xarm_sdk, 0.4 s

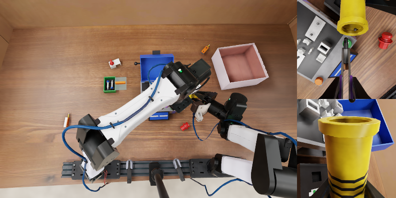R 303 -167 94, 65 70 -30, 58 -20 79, 34. L 246 -71 178, 8 -8 -99, -79 -61 -1, 15. Camera 63 31 787, 31 -1 -95, -1 -100 0
right.set_servo_cartesian([302.8, -167.1, 94.2, 111.0, -32.3, 125.3])
right.set_gripper_position(304)
left.set_servo_cartesian([246.3, -71.0, 178.2, -179.4, -6.5, -52.5])
left.set_gripper_position(131)

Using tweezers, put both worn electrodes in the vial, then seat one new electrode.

right.set_servo_cartesian([302.6, -167.0, 94.2, 111.0, -32.4, 125.3])
right.set_gripper_position(193)
left.set_servo_cartesian([243.2, -74.6, 178.4, -179.9, -6.7, -53.2])
left.set_gripper_position(110)
